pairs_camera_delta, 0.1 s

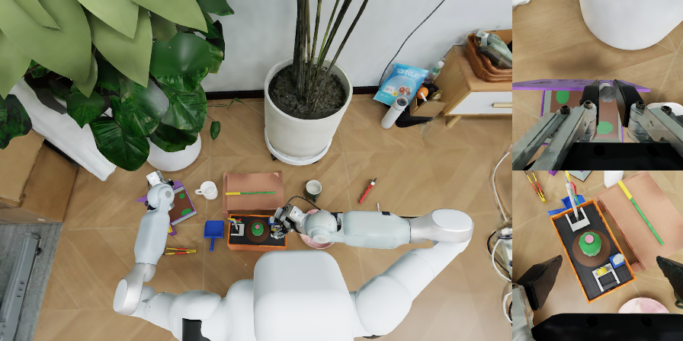R 75 206 1171, -49 9 87, 48 -80 35, 100. L -439 61 1354, -26 -13 96, 88 -45 18, 16. Camera 1506, -2 -41 -91

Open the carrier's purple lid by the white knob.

R: position x=+0 y=+0 z=+0 rotation rx=+0.1 ry=+0.0 rz=+0.1 | L: position x=-19 y=-27 z=+11 rotation rx=-3.8 ry=+1.4 rz=-0.5 grip=-7
